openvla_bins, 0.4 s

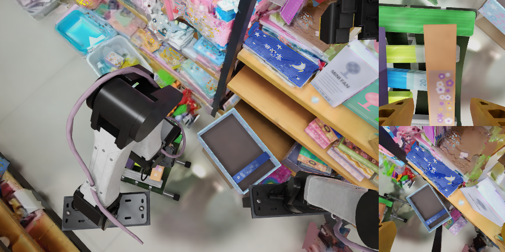R 289 -168 463, -1 -18 98, 100 -4 0, 94. L -92 85 871, 5 8 100, 97 25 -7, 51. Camera 704, 0 -28 -96

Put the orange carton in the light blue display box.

128 128 128 128 128 128 255 128 132 144 128 128 128 138
